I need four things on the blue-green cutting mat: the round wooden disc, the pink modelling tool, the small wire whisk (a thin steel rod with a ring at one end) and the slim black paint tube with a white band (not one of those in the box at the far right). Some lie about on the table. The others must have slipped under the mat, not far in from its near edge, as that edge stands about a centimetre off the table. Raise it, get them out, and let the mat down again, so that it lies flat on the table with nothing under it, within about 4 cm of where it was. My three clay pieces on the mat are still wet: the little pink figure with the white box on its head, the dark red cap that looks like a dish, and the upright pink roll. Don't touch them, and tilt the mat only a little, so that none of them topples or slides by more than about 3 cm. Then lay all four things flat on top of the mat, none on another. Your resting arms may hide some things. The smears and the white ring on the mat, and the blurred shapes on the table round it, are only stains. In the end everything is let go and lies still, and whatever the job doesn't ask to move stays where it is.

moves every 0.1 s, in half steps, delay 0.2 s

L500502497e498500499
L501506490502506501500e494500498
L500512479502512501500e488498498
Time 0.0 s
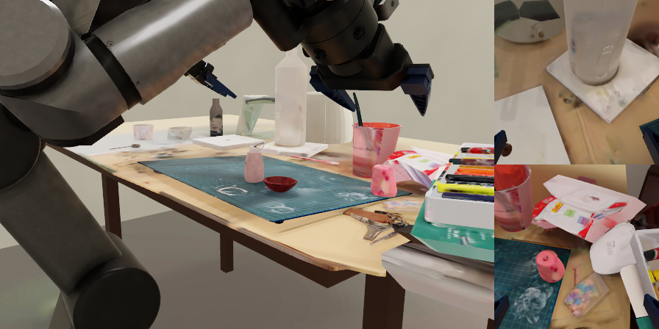C513 R551518409555557561574500433101e457505345 L488521553578559523529499404101e397511497

L500520469502518501500e481498497
L496528461503522503500e475498495
L493532450503526503500e470496493
L490536440502530501500e462494492
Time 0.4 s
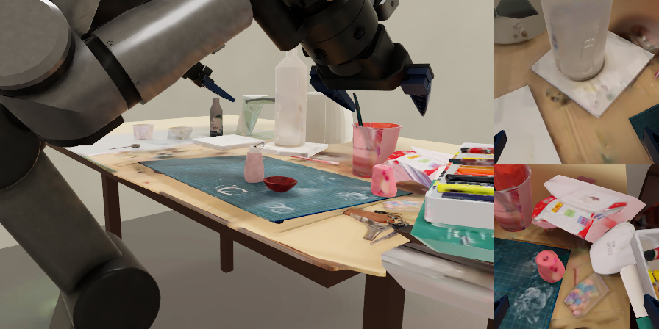C513 R551518409555557561574500433101e457505345 L488523548579559516519501402101e394511497

L487538432500532500500e460492492
L482540425500534500500e456490490
L477540418500534497500e453488487
L472538414497534495500e450486485
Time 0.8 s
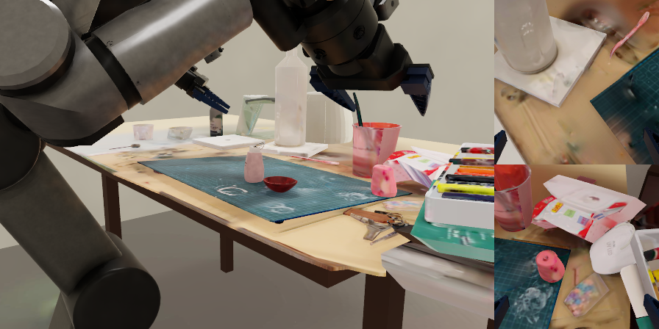C513 R551518409555557561574500433101e457505345 L486531533581558496493503400101e385509495

L467534412495534493500e448482485
L461530413493532489500e446478484
L457524412493530486500e443476481
L452520413492524485500e444472479
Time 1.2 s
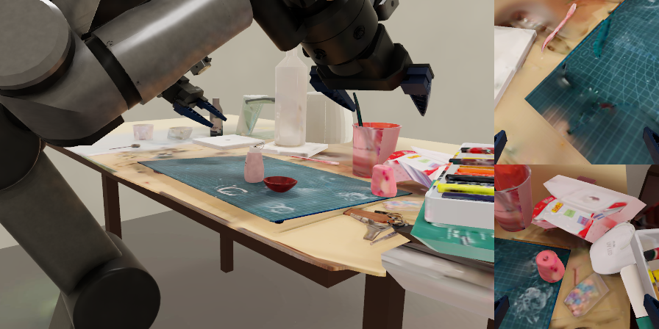C513 R551518409555557561574500433101e457505345 L481536518582553477471503404101e377507492

L452514421490520484500e444470479
L449512426487514484500e447466479
L447506435487508484500e447462479
L447504442487504484500e448460478
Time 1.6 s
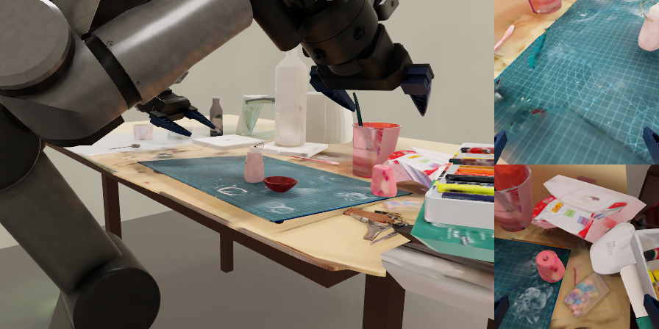C513 R551518409555557561574500433101e457505345 L473538501582540460455503411101e366501488

L448502454487498484500e453458479
L447504464487492487500e454456480
L447506474489488491500e457452480
L446508481492484494500e460452479
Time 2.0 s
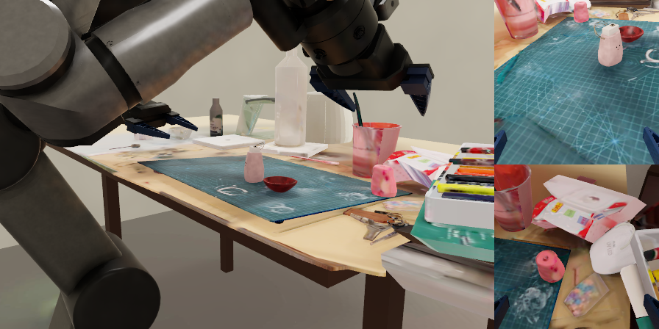C513 R551518409555557561574500433101e457505345 L463538490586525457455503411101e356493483

L445512488494482498500e464452481
L444518492494480501500e467452483
L444522498496478502500e470452486
L442526498496478507500e473454485
